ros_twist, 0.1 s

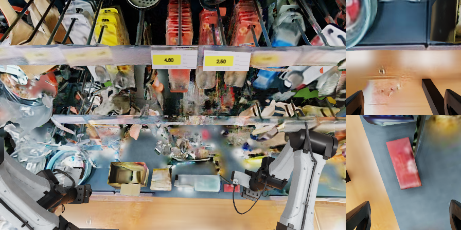R 226 -314 106, 8 25 -97, 96 -27 1, 76. L 170 395 235, 25 -1 -97, 1 -100 1, 76. Camera 48 -5 1131, 48 3 -88, 2 -100 -2

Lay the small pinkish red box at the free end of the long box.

right_twist: {linear: {x: -0.024, y: -0.034, z: 0.065}, angular: {x: 0.04, y: -0.03, z: -0.69}}
right_gripper: {position: 0.077}
left_twist: {linear: {x: 0.000, y: 0.000, z: 0.000}, angular: {x: 0.00, y: 0.00, z: 0.00}}
left_gripper: {position: 0.076}
